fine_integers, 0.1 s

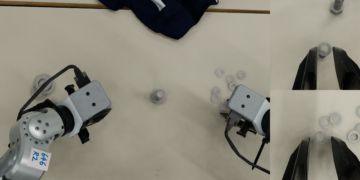R 283 -190 18, 30 50 -81, 85 -53 0, 26. L 294 74 70, 29 -57 -77, -89 -46 1, 18. Camera 241 10 683, 13 0 -99, -3 -100 0
28302,-18990,1840,-23934,-13260,-7640,2578,29380,7358,7015,22790,-13767,8115,1827

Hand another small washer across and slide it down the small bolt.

28314,-19010,1855,-23915,-13255,-7652,2549,29331,7638,7014,23072,-13704,7742,0
